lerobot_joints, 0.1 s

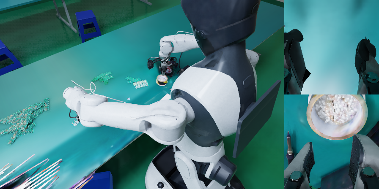R joints 0 -49 -10 -75 -8 -12 74, 476 -257 106, 0 0 -100, 77 -64 0, 40. L joints 1 -55 33 -43 29 -53 -28, 508 403 54, 0 0 -100, -95 -31 0, 53. Camera -174 501 999, 50 -42 -76, -65 -76 0
{"right_j1.pos": -0.2, "right_j2.pos": -49.0, "right_j3.pos": -9.9, "right_j4.pos": -75.3, "right_j5.pos": -8.1, "right_j6.pos": -12.5, "right_j7.pos": 74.5, "right_grip.pos": 33, "left_j1.pos": 0.7, "left_j2.pos": -54.9, "left_j3.pos": 32.9, "left_j4.pos": -43.4, "left_j5.pos": 29.3, "left_j6.pos": -53.2, "left_j7.pos": -28.5, "left_grip.pos": 45}

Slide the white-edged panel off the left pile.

{"right_j1.pos": -0.2, "right_j2.pos": -49.0, "right_j3.pos": -9.9, "right_j4.pos": -75.3, "right_j5.pos": -8.1, "right_j6.pos": -12.5, "right_j7.pos": 74.5, "right_grip.pos": 34, "left_j1.pos": -0.3, "left_j2.pos": -53.0, "left_j3.pos": 33.0, "left_j4.pos": -47.2, "left_j5.pos": 33.5, "left_j6.pos": -45.5, "left_j7.pos": -26.6, "left_grip.pos": 54}
